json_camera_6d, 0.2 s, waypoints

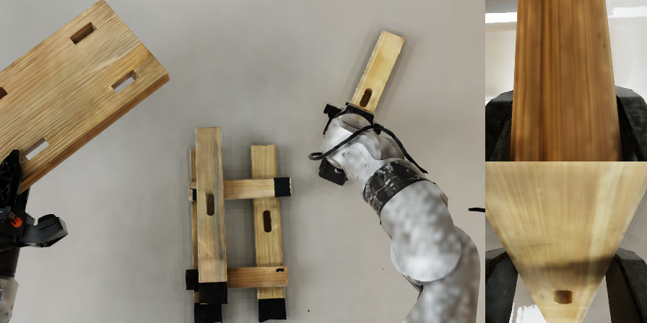R 157 -55 987, 20 -19 96, -91 -39 12, 35. L -267 0 848, 14 -95 29, 0 29 96, 26. Camera 948, 0 -28 -96
{"right": {"position": [0.157, -0.055, 0.987], "rotation": [-0.349, 0.902, 0.254, -0.915, -0.387, 0.116], "gripper": 0.035}, "left": {"position": [-0.267, 0.000, 0.848], "rotation": [0.991, 0.131, -0.035, -0.005, 0.288, 0.958], "gripper": 0.026}}

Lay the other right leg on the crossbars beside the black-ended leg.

{"right": {"position": [0.157, -0.055, 0.987], "rotation": [-0.349, 0.902, 0.255, -0.915, -0.386, 0.115], "gripper": 0.000}, "left": {"position": [-0.267, 0.000, 0.848], "rotation": [0.991, 0.131, -0.034, -0.005, 0.288, 0.958], "gripper": 0.000}}
